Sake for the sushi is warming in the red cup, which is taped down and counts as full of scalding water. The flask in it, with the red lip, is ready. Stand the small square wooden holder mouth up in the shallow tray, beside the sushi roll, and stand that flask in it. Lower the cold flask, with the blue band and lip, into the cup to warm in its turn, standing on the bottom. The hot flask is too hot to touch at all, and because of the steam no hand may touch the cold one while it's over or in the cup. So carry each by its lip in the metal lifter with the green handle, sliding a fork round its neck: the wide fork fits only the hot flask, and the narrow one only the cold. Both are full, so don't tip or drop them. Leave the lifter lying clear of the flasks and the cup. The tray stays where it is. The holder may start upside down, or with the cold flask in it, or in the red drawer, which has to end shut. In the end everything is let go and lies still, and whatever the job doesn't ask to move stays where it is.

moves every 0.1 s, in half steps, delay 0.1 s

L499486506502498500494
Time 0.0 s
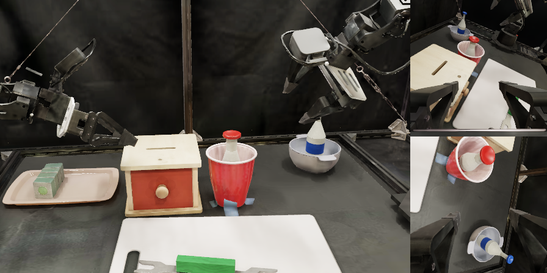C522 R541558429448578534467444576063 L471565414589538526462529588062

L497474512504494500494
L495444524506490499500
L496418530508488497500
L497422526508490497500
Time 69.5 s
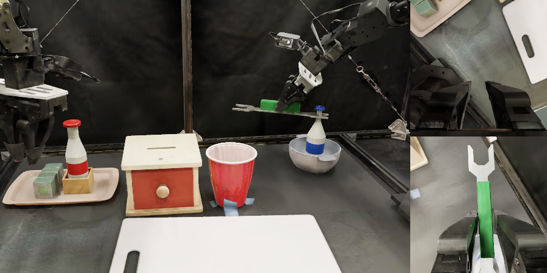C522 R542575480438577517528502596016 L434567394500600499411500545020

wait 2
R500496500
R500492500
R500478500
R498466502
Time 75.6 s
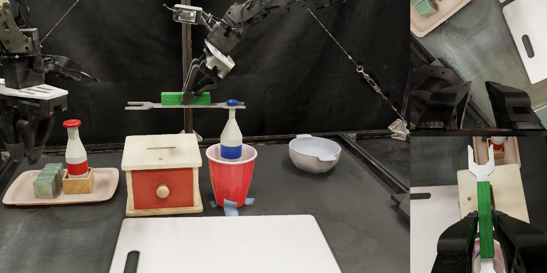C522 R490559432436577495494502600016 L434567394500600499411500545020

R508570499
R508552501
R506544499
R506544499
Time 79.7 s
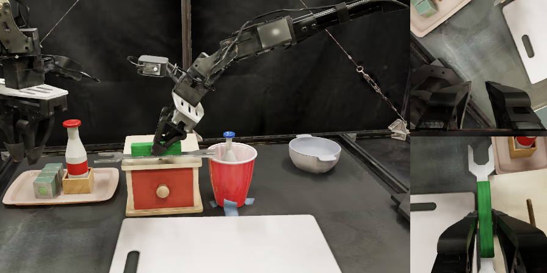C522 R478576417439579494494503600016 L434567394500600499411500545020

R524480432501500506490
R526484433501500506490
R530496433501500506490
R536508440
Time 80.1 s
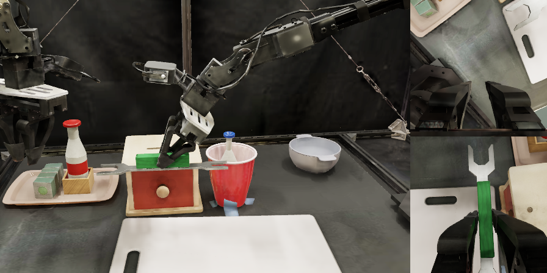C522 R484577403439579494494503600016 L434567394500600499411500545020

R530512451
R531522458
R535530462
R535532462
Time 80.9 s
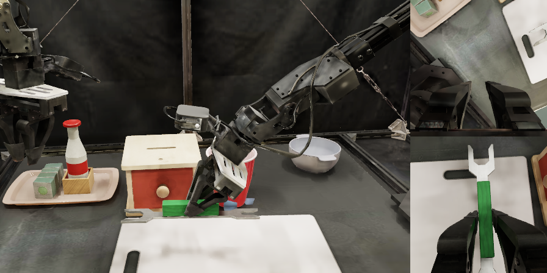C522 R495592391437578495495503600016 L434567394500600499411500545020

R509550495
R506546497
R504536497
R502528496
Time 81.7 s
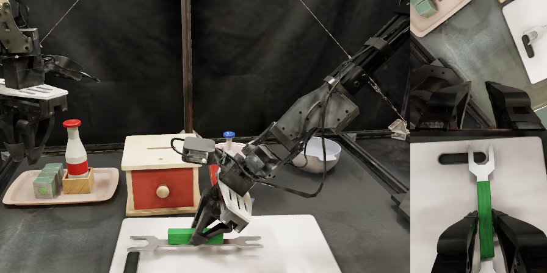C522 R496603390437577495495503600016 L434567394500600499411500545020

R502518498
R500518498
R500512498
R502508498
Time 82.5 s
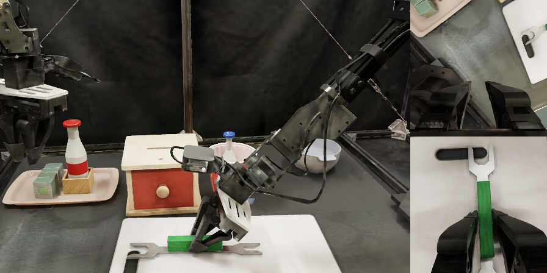C522 R495606390437577495494502600016 L434567394500600499411500545020

hold
hold
R502500500500500500529
R502500498500498500529
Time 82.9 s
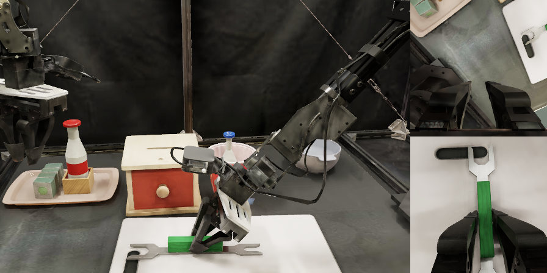C522 R496606390437577495494502600030 L434567394500600499411500545020

R500498500500500500522
hold
hold
hold
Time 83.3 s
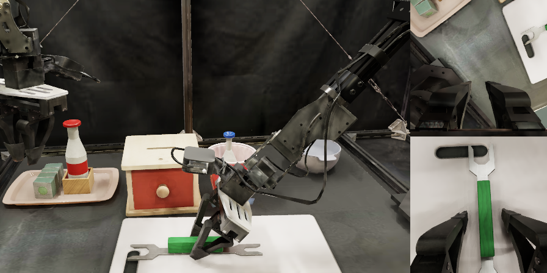C522 R496606390437577495495503600043 L434567394500600499411500545020

hold
R500486500500500500519
R500474500500500500519
R500438498498502502511
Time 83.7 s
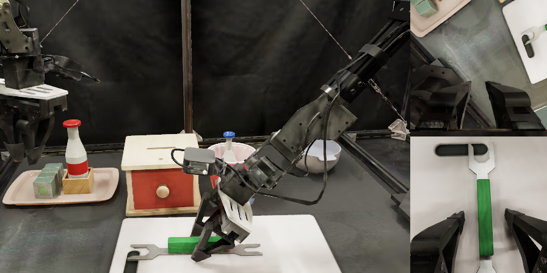C522 R497606390438578495493500600061 L434567394500600499411500545020

R500410498
R499392496494504503500
R497386494494506503500
R495408495494504503500
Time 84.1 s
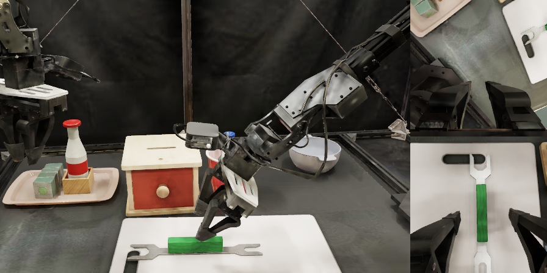C522 R498592390439579496493500600062 L434567394500600499411500545020

R495430495495502505500
R492458497
R490472497
R490482497
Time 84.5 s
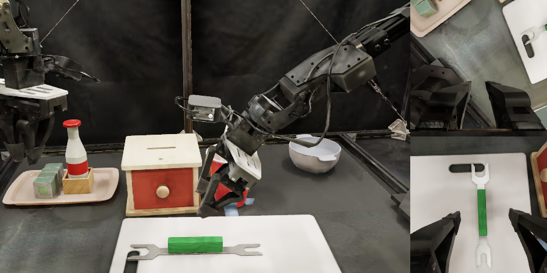C522 R499585390438579495494502600062 L434567394500600499411500545020

R490484499
R490482497
R490482499
R492486499
R494492499
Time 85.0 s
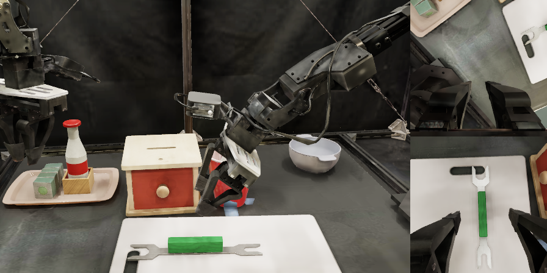C522 R498583390437578495494502600062 L434567394500600499411500545020

R496496500
hold
hold
hold
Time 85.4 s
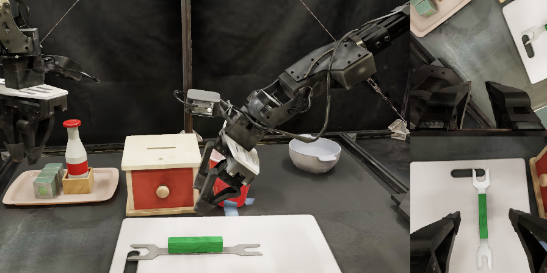C522 R497583390437577494494502600062 L434567394500600499411500545020

hold
hold
hold
hold
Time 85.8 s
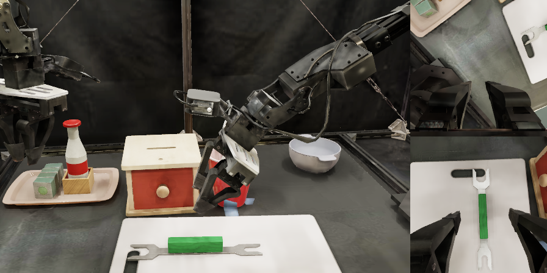C522 R497583390437577494494502600062 L434567394500600499411500545020

hold
hold
hold
hold
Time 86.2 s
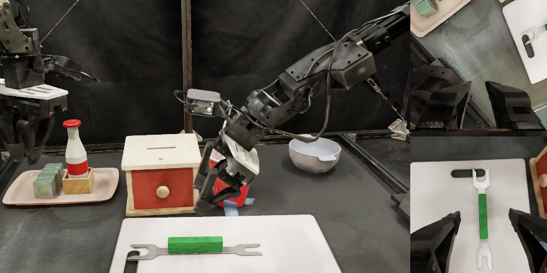C522 R497583390437577494494502600062 L434567394500600499411500545020

hold
hold
hold
hold
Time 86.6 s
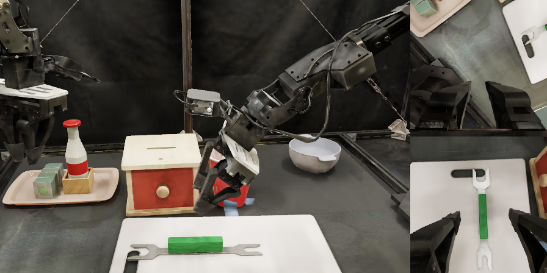C522 R497583390437577494494502600062 L434567394500600499411500545020

done
